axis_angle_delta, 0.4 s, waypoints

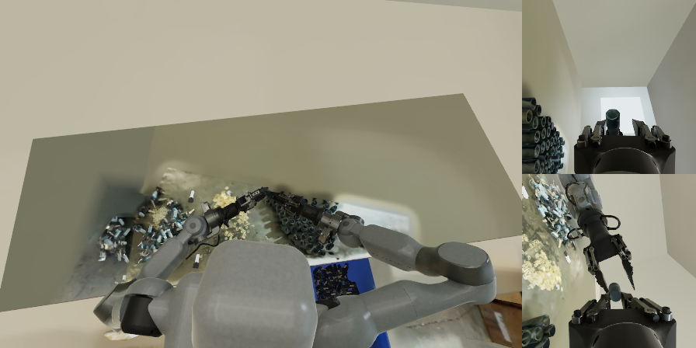R 403 -60 202, 38 92 -9, 26 -1 97, 20. L 412 -34 211, 57 -81 14, -7 12 99, 47. Camera 31 -38 1190, 42 3 -91, 10 -99 2

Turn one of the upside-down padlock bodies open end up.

right position: 0.0 0.0 -0.1; rotation: -0.11 0.99 0.01 0.2; gripper: 0.0
left position: 0.2 0.5 -1.3; rotation: 0.23 0.89 0.41 2.5; gripper: 4.6
